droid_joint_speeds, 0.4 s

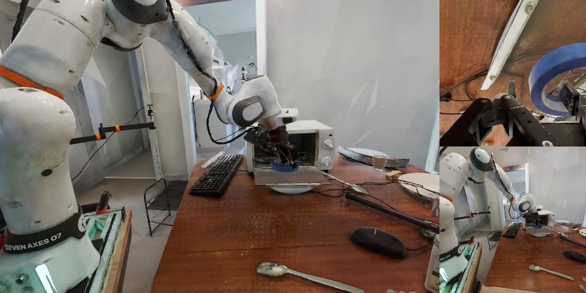R joints 44 36 -25 -111 22 166 2, 683 211 105, 39 1 -92, -5 100 -1, 54. Camera 253 -460 407, 23 93 -28, 96 -26 -7

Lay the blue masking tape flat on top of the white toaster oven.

[0.00, 0.03, -0.01, 0.03, 0.00, -0.01, 0.02, 0.39]
